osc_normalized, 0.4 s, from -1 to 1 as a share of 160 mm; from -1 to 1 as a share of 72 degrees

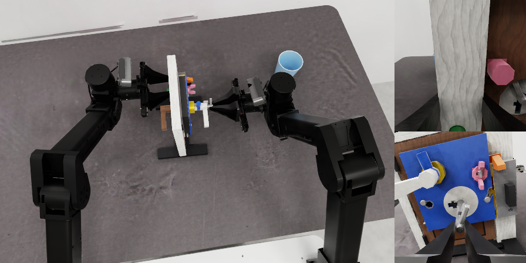R 452 -87 117, 5 100 -1, 98 -5 -21, 9. L 528 21 126, -4 -100 1, -100 4 -1, 43. Camera 149 -6 747, 35 -4 -94, -14 -99 -1

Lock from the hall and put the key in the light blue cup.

[-0.004, 0.003, 0.006, 0.026, 0.623, -0.006, 1.00, 0.000, 0.000, 0.000, 0.000, 0.000, 0.000, 1.00]
